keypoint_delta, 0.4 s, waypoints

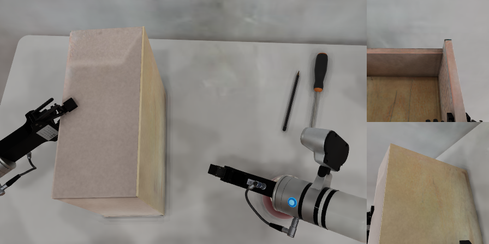R -2 650 143, -77 51 39, 55 84 -2, 0. L -249 566 239, 81 -2 58, -1 -100 -1, 16. Camera 861, -9 94 34, 100 9 0

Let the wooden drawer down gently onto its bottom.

R425487429465418473450424474 L503502497503516496503484496
